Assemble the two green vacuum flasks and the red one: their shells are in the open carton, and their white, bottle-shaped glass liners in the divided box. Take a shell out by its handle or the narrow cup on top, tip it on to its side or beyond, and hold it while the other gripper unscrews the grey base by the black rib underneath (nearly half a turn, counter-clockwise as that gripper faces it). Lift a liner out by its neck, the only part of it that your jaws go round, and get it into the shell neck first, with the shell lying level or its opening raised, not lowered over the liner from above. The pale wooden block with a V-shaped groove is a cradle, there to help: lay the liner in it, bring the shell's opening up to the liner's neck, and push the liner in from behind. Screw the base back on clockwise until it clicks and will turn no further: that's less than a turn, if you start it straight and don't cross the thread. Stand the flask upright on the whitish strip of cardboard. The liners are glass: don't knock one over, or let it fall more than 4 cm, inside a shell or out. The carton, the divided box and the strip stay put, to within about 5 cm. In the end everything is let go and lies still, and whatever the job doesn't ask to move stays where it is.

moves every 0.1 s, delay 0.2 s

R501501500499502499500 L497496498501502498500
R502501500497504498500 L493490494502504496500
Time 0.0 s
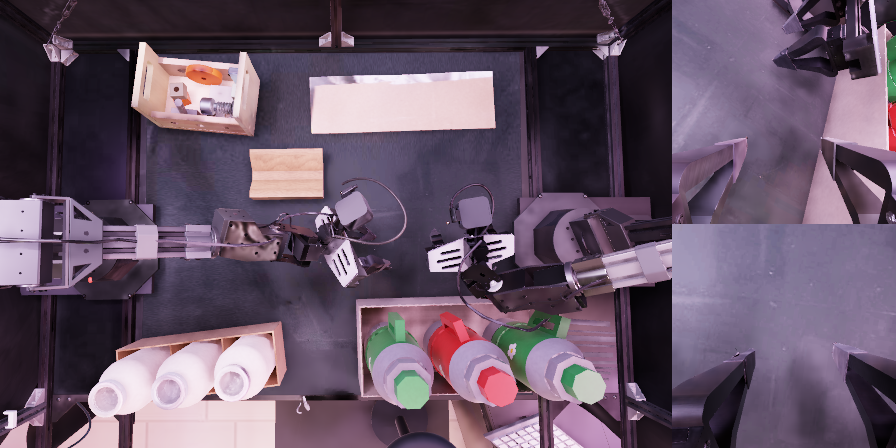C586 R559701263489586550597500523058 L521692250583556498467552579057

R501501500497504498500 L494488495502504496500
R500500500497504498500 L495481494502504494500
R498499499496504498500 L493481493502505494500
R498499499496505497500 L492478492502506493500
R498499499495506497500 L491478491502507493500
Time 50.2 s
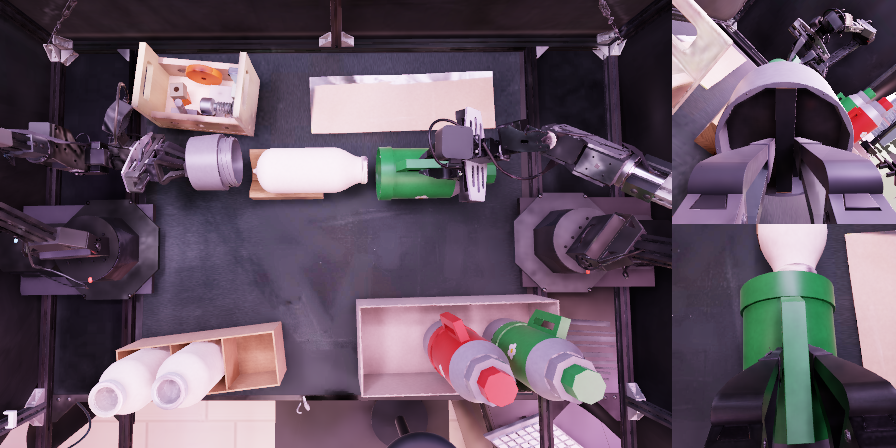C586 R537683291433574496495500600014 L438687290600500500500571570013

R503504499
R502503499
R501502499
R501502499
hold
hold
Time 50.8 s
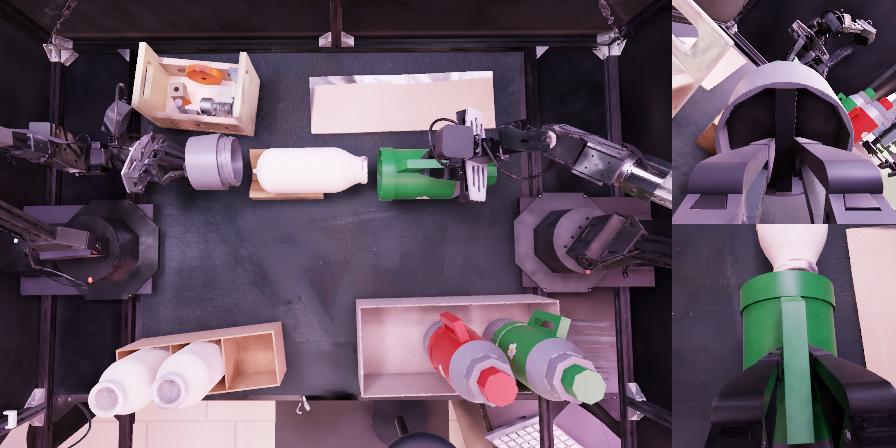C586 R538684291433574496496502600014 L438687290600499500500571571013

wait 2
R495501502 L504500499500501500490
R489503504502500501490 L508501498500502500490
R486502505 L510501497500503500490
R482499504503499501490 L511500497500504500490
R480498504 L511500499501503501490
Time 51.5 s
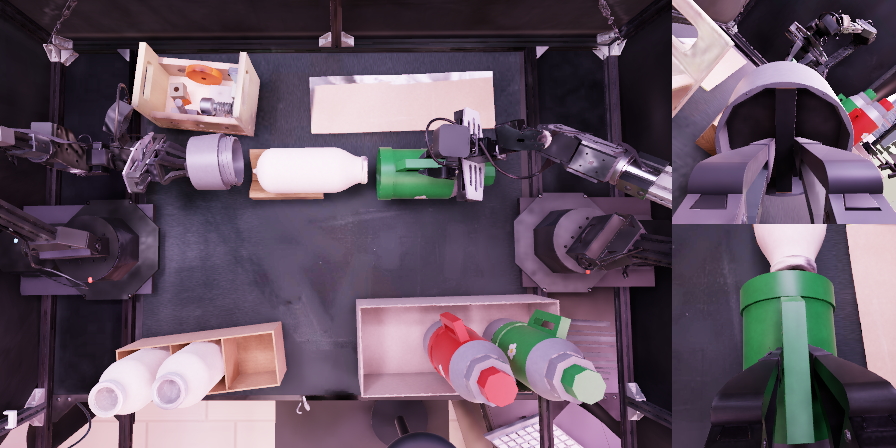C586 R536686292433575497497502600014 L440687290600499499502571570013

R479499504502499502490 L512500500501503501490
R482498504 L510500500
R481495502 L509500501
R480495501 L509500503
R478494500 L509499503
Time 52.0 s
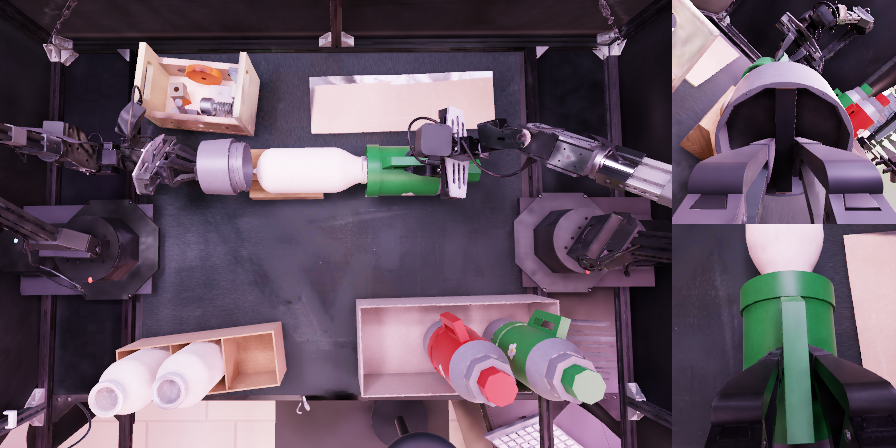C586 R529688293433574497496501600014 L444687289600499496503571570013

R483494499 L507500503
R482493500 L507500503
R481493501 L508500503
R479493500 L510500502
R483494499 L508499501
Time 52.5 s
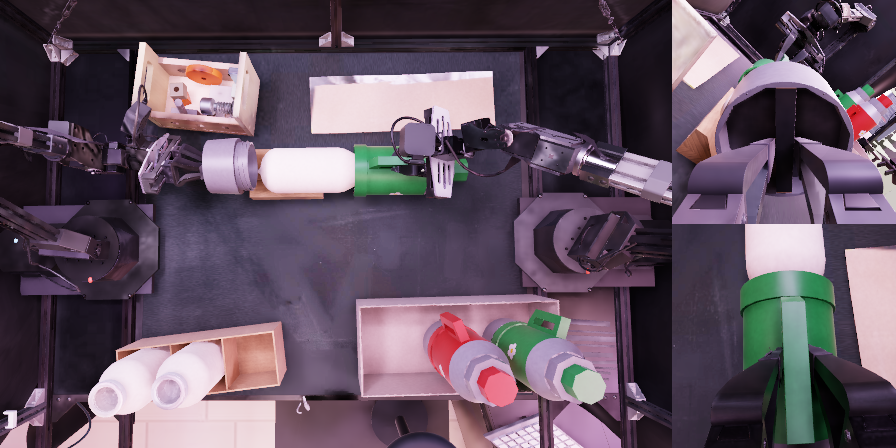C586 R524688293433574497496501600014 L446687289600499496503571570013

R483493500 L511500502
R482493500 L515500503
R480492500 L519499502
R482492499 L518499502
R484492499 L518500502
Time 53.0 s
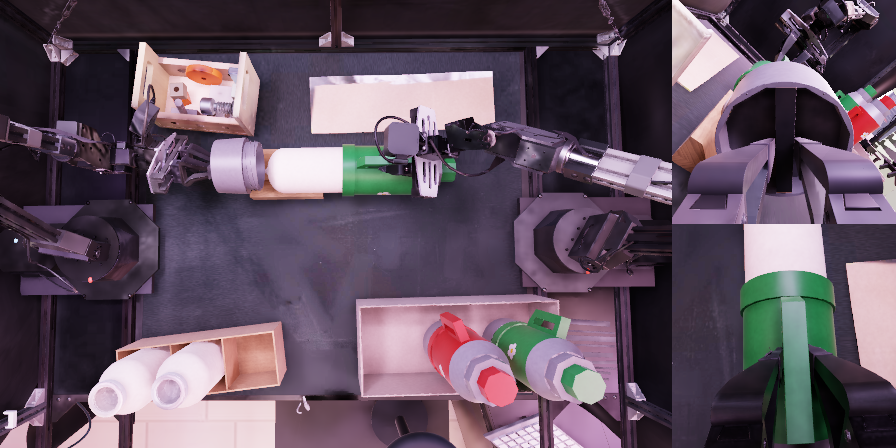C586 R517688293433574497497501600014 L451687289600500496503571570013

R485493499 L519500502
R485493499 L520500501
R486493499 L520499501
R487493498 L517499502
R490492498 L516499502
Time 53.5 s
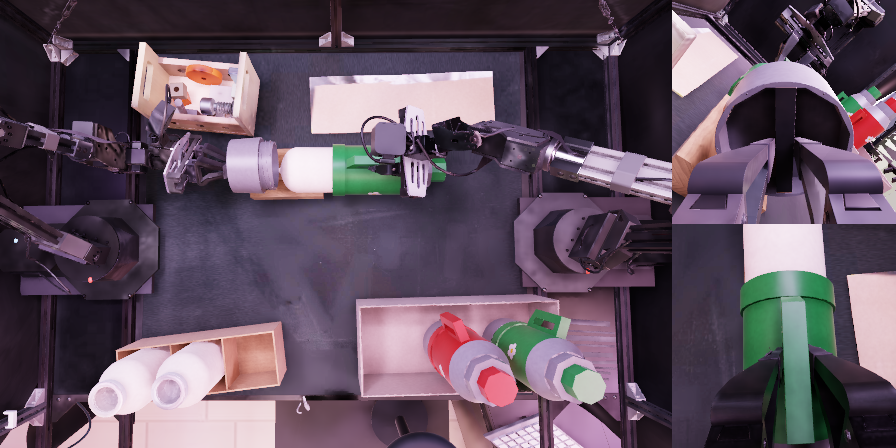C586 R513688293433575497497501600014 L458687289600500496503571570013

R492492498 L516499501
R494493498 L516499502
R494493498 L515498503
R494492498 L514498502
R494492499 L513498501
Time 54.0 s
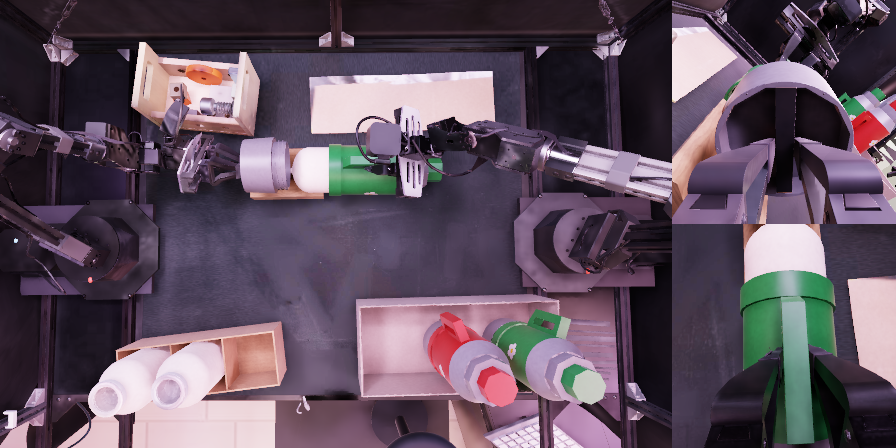C586 R513688293434575497496501600014 L463688289600500496502571570013

R495493499 L512498501
R496494499 L512498501
R497495500 L509498501
R499496501 L509497502
R499496500 L509497502
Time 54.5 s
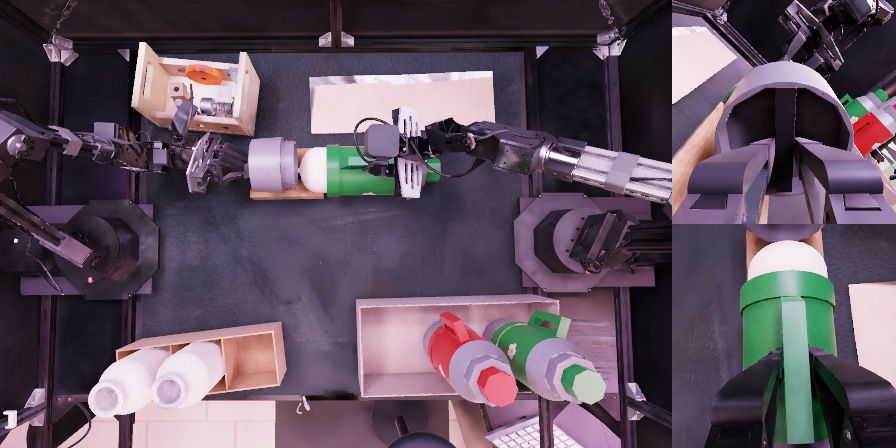C586 R511687293433574497496500600014 L466688289600501496502571570013

R500497500 L510497502
L509498501
L509497501
L509497501
L509497501
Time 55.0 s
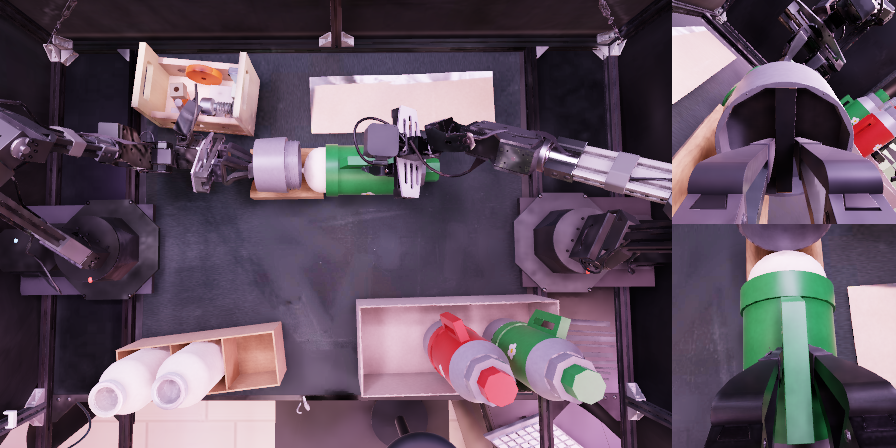C586 R511687293433574497496500600014 L467688289600501496502571570013

L509497501
L510497501
L509497501
L509497501
L509497502
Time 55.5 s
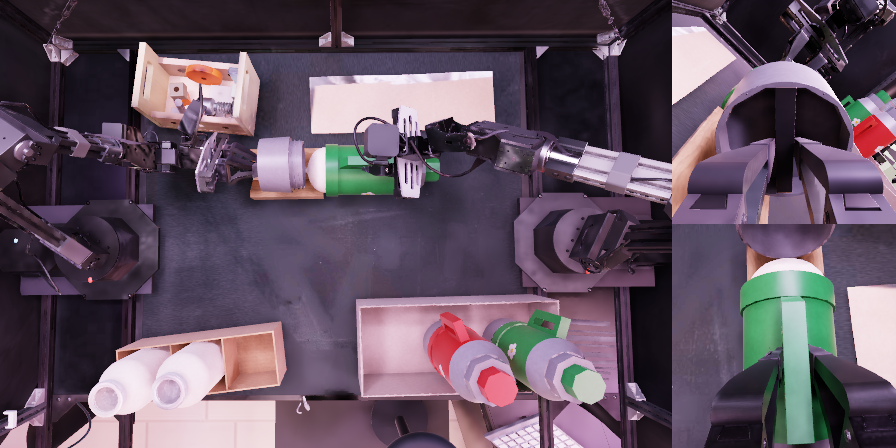C586 R511686293433574497496500600014 L469688289600501496502571570013

L509497501
L508497501
L506497501
L505497502
L505497501
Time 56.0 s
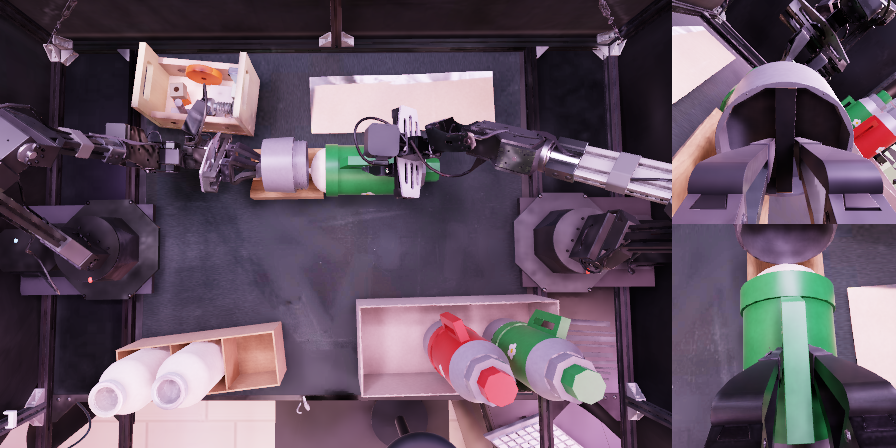C586 R511686293432574497496500600014 L471688289600501496502571570013

L505496501
L504497501
L504497500
L503497501
R503491500 L500489501
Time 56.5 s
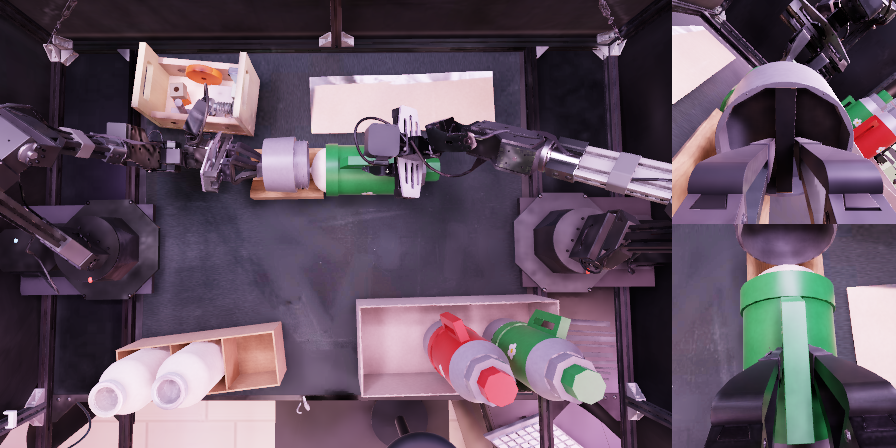C586 R511686293433574497496500600014 L471688290600501496502571570013

R507481500 L497482501
R509466493 L497471493496501499490
R510455489 L496466487491501499490
R507444480 L499464477485501499490
R505441473 L502465470481501500490
R504441470503498500490 L504466467479501500490
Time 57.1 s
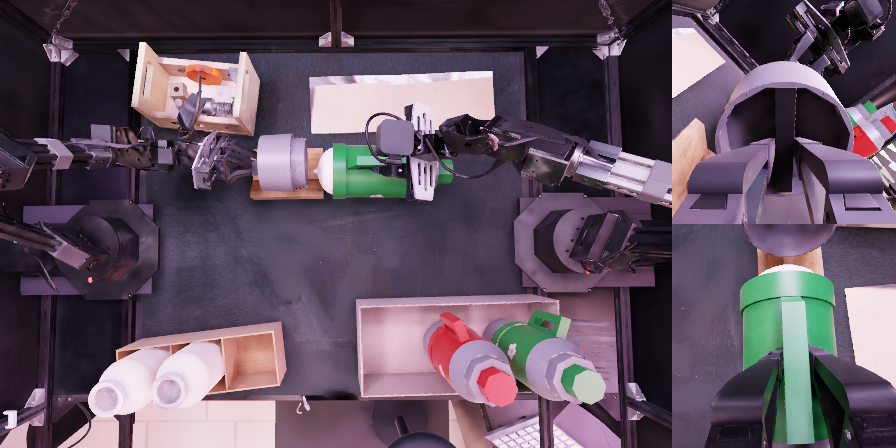C586 R516672288432574497497501600014 L471677287600499495504579561013

R504444472503499499490 L504467469479500500490
R502463484 L504478480487500500490
R499482494 L503490491495500500490
R498495502 L503497499
R498497503 L503497500499499500490
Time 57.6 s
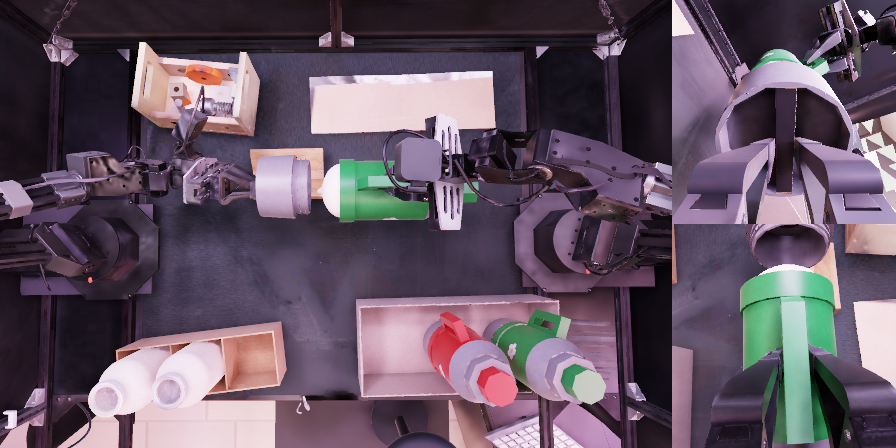C586 R518652277433574497496500600014 L473665275600497494505592540013

R497496502 L503497499
R497495501 L504496499499499499490
R496496500 L505495500
R496497501 L504496500
R496497502 L504496500
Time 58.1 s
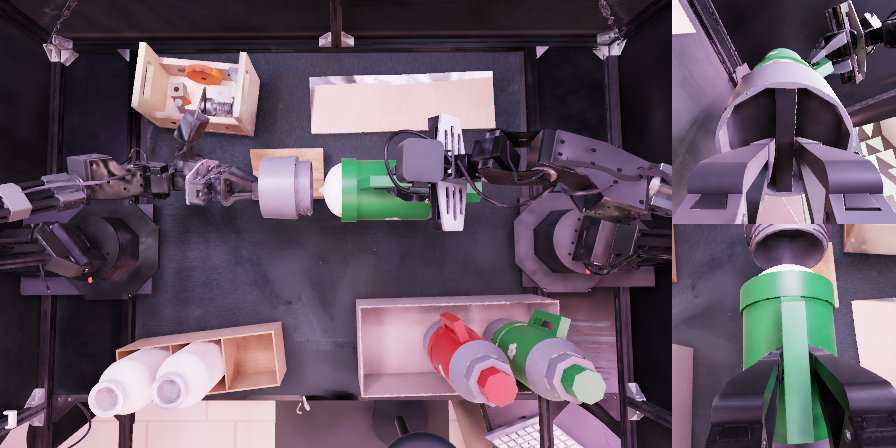C586 R518651277433575498496500600014 L474665275600498495504592538013

R496498503 L504496501
R496498502 L504496501
R497498502 L503496502
R497500502 L502497502
R497501501 L502496502
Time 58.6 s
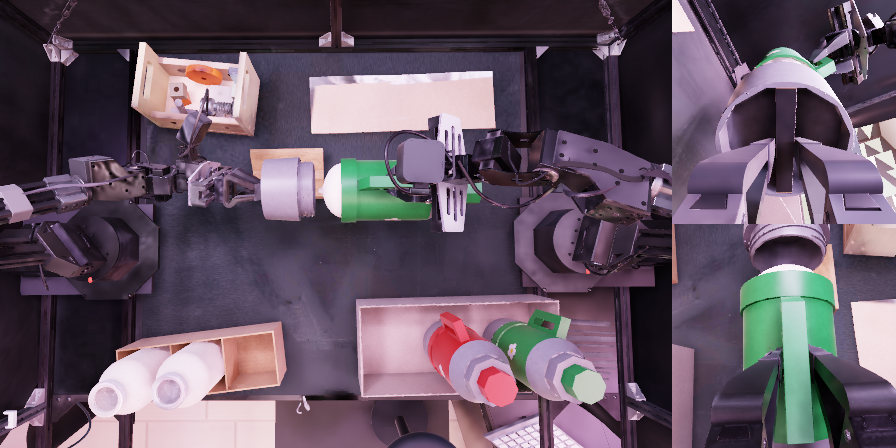C586 R518650277433574498496499600014 L475665274600498496504593537013

R498502501 L502497502
R499502501 L502498501
L501498501
hold
hold
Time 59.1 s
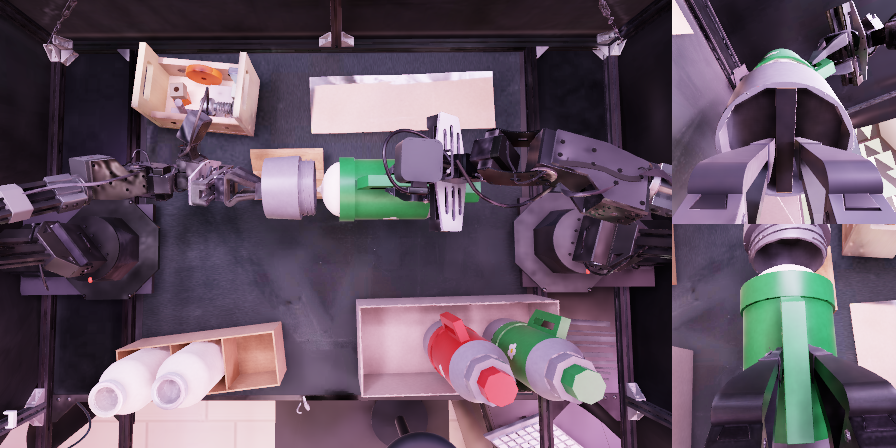C586 R518650277433574498496499600014 L476664275600497496505592538013

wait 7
L504501499500501500490
L508502497
L515501497
L519501497
L522500498
L522499500
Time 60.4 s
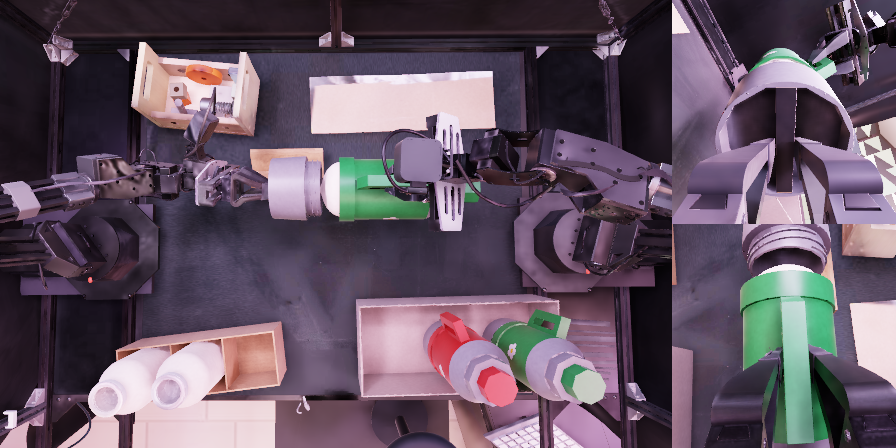C586 R518650277433574498496499600014 L481664274600497494505592538013

L514500500
L512500500
L513500501
L513499499
L511500500
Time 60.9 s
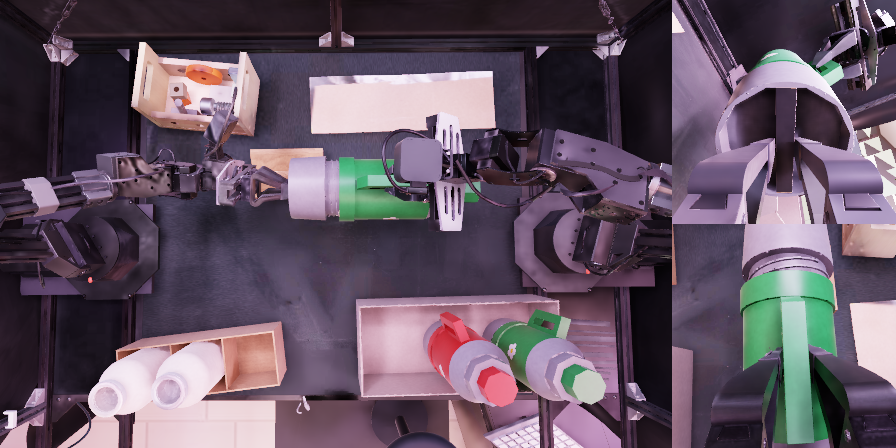C586 R518650277433574498496499600014 L487664274600497495505592538013

L507500500
L504500500508500501490
L503499499517500500490
R498499498 L503498499522500500490
R498499498 L502498498522500499490
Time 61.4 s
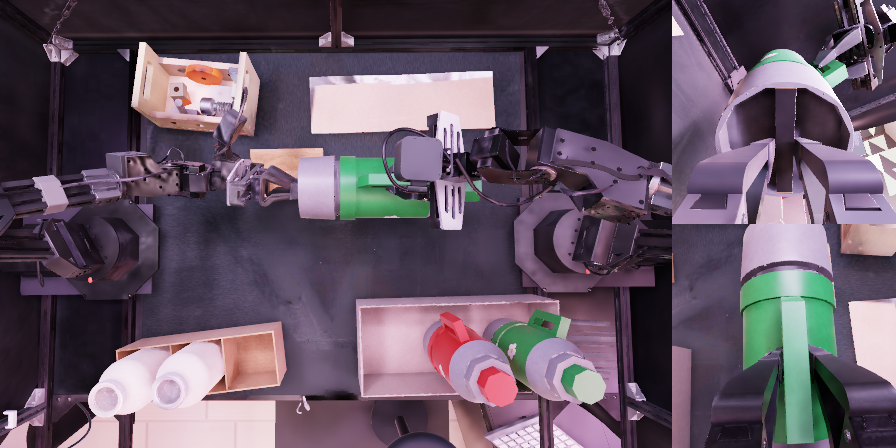C586 R518651278434575499496499600014 L490665275600499495504587550013

R499500497 L502497499522500499490
R498499498 L502498498522500500490
R498499498 L502496498523500499490
R499499498 L502496497523500499490
L502497498522500499490
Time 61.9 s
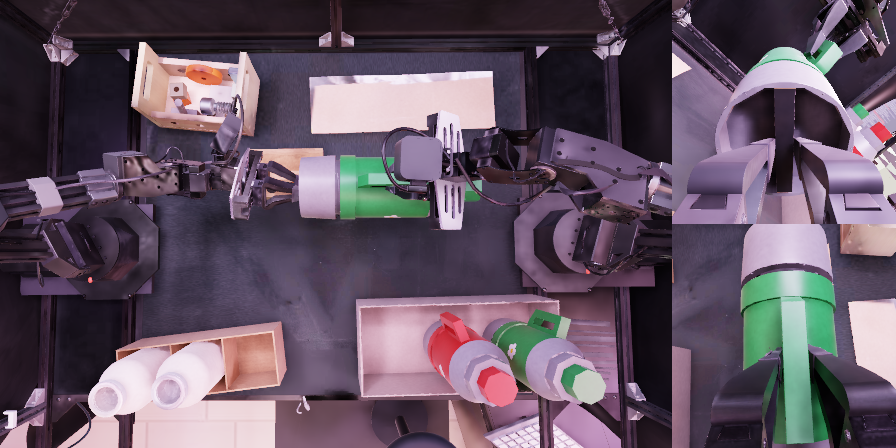C586 R518651278433575499497499600014 L490666275600501495503563577013

R500500498 L502496498522500499490
L502496498522500499490
R500499498 L501496498522500499490
R499500498 L501497498521500500490
R500501498 L501496498521500499490
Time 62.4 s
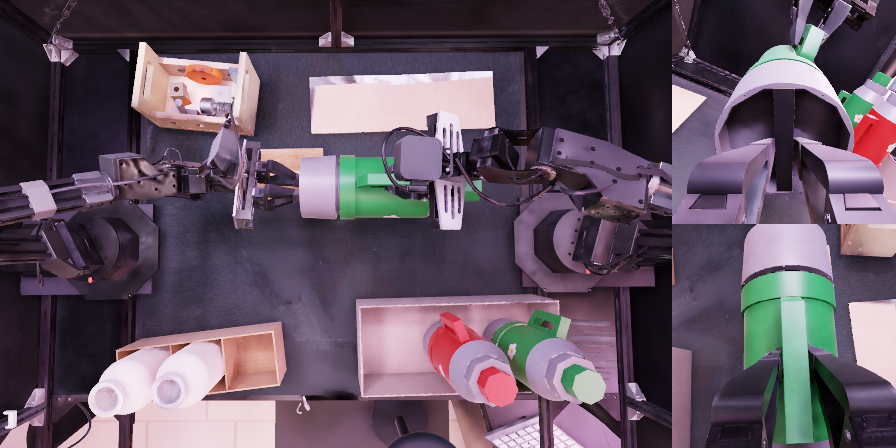C586 R518650278433574498497499600014 L490665275600504496503532595013

L501496498521500499490
L500496498521500499490
L500497498521500499490
L500496498521500499490
L501497498521499499490
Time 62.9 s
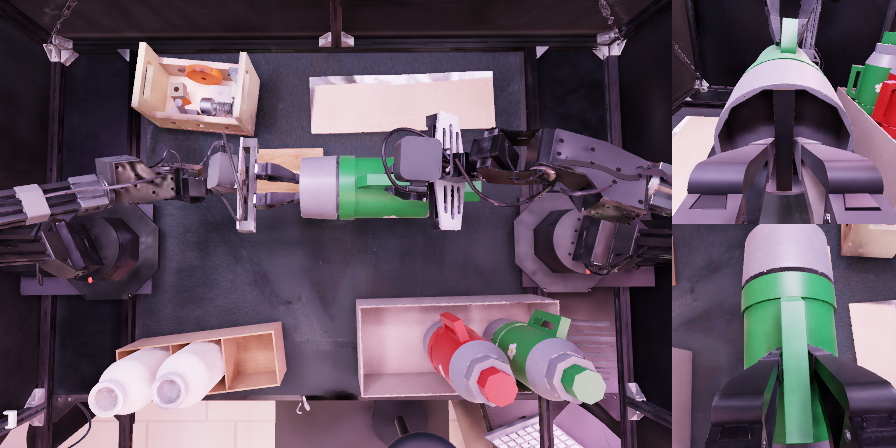C586 R517650278433574498496499600014 L490665276600506497503496600013

L501497498521499499490
L500497497520500499490
L500496497520500499490
L500497497520500499490
L500496497520500499490
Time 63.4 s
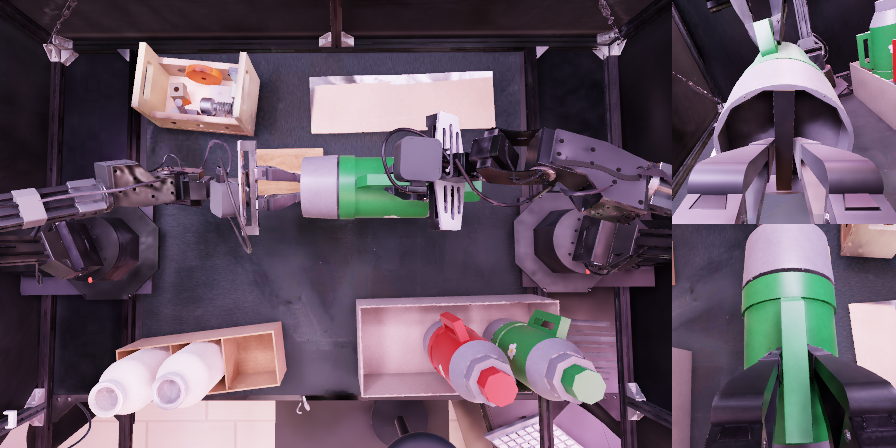C586 R517650278433574499496499600014 L491665276600507500503464593013

L500496497520499499490
L500497496520500499490
L500497496520500499490
L500496496520500499490
L500497496520500499490
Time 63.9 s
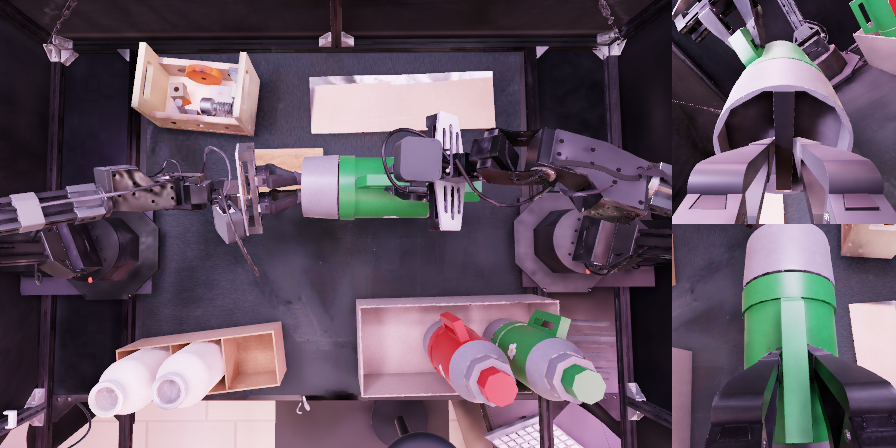C586 R517650278433574498496499600014 L491665277600507503503430571013

L500497496519500499490
L500497495519500499490
L500498496520500499490
L500498496520501499490
L500497495520501499490
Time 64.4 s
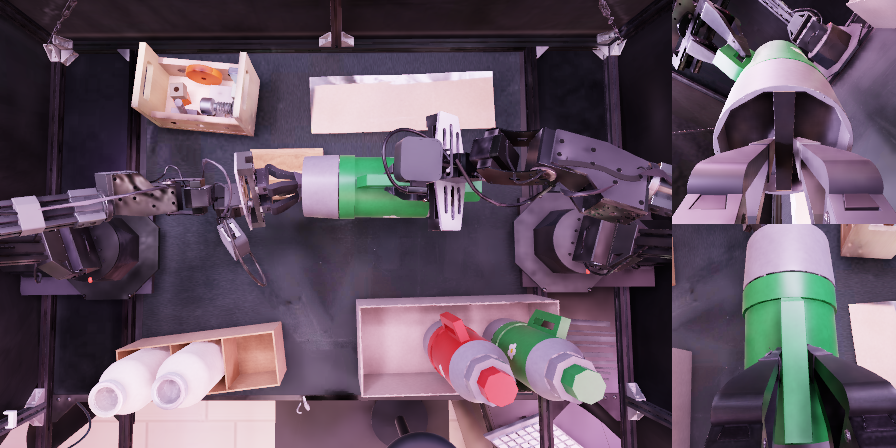C586 R517650278433574499496499600014 L491664277600507506503411546013

L500498495520501499490
L500498495519500499490
R500502499 L501499494519500499490
L500500495520501499490
R501502500 L500500495520501499490
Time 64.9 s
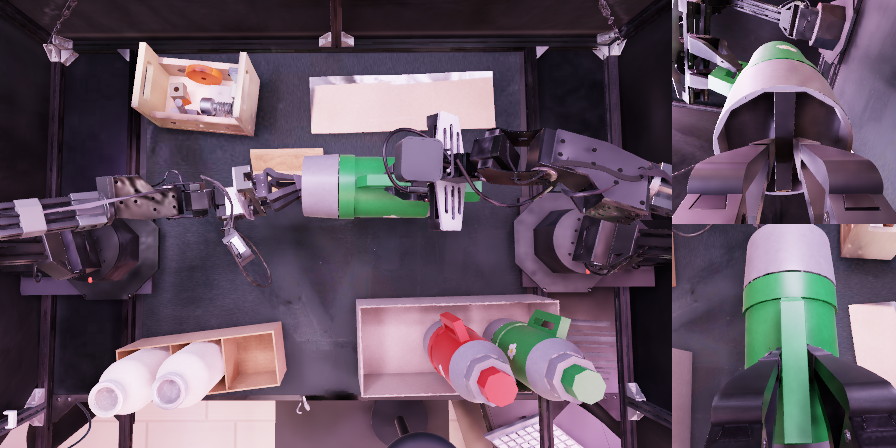C586 R517650278433574499496499600014 L491663277600505508504401512013

L500500495520501499490
L500499495520501499490
L500500495520501500490
L500500500500500500490
L500500500500500500490
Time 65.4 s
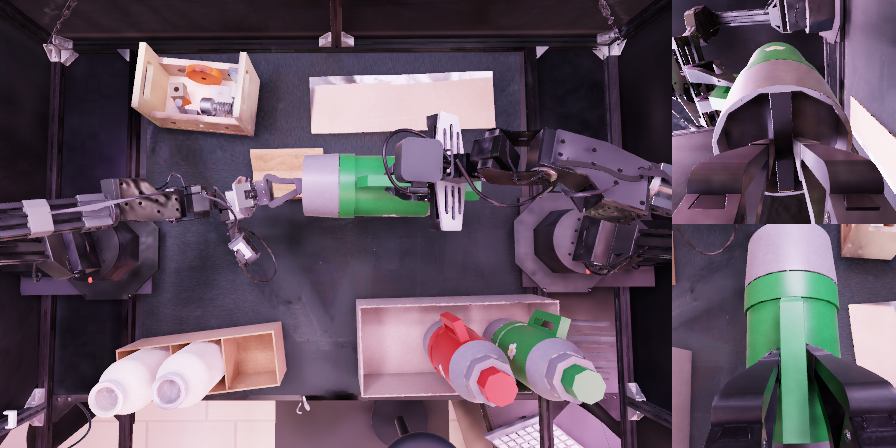C586 R518650278433574499496498600014 L491663277600503509505403478014

hold
hold
hold
hold
L500499500500500500514
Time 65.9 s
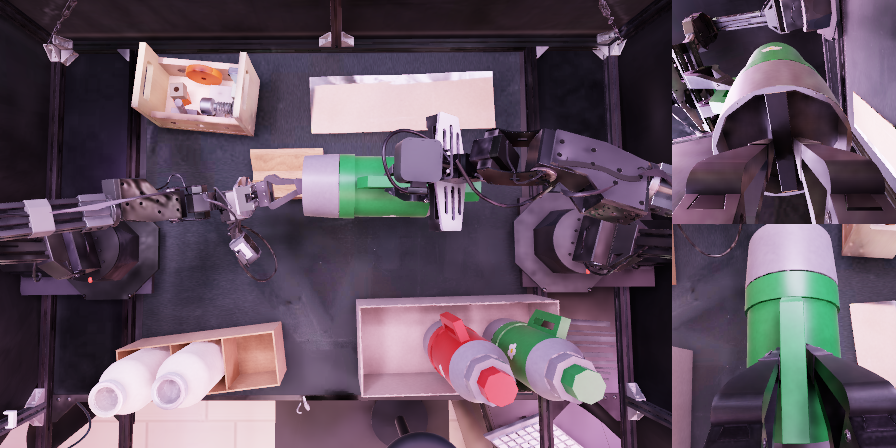C586 R518650277433574498496499600014 L491663277600503509505403478014

L500500500500500500513
L500499499499500500510
hold
hold
hold
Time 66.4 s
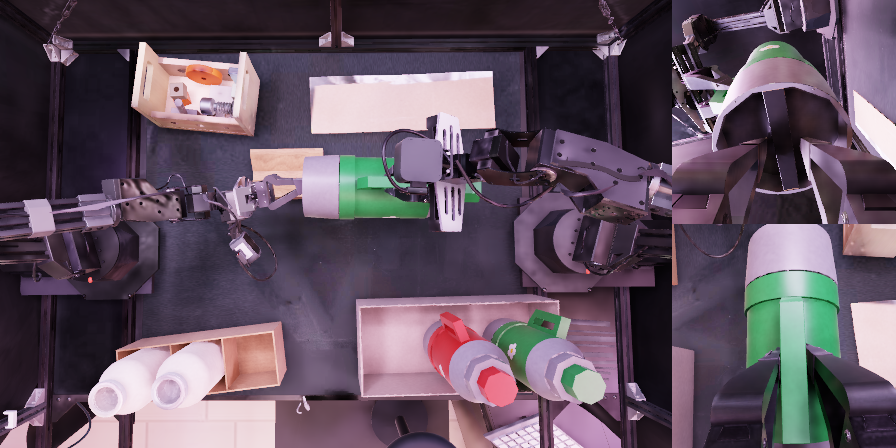C586 R518650277433574498496499600014 L491663277600503509505403476025

hold
R502500501 L497499499
R505500501 L494500500
R508500502 L489501498
R512501503 L483503497498501500500
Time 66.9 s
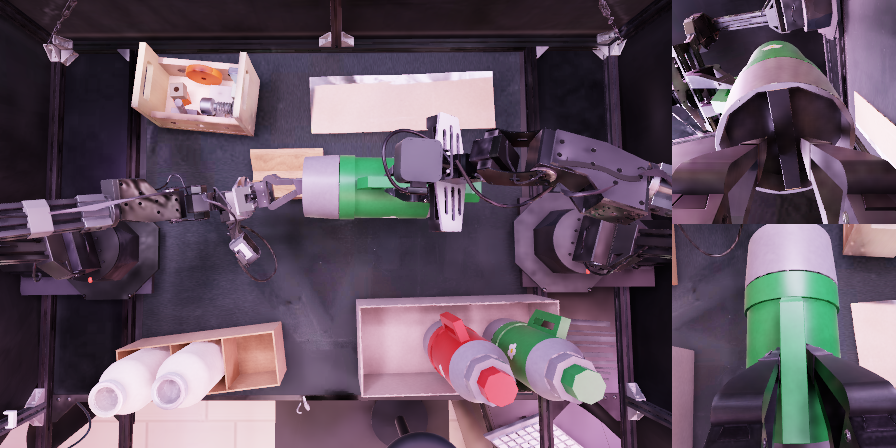C586 R518650277433574498496499600014 L491662276600502509504403477026

R512501503 L484503497
R511502507501500499490 L484503496496502500500
R510503508502499498490 L485503494494503500500
R510504510502500498490 L484503492493503500500
R508502508 L487504494495502500500
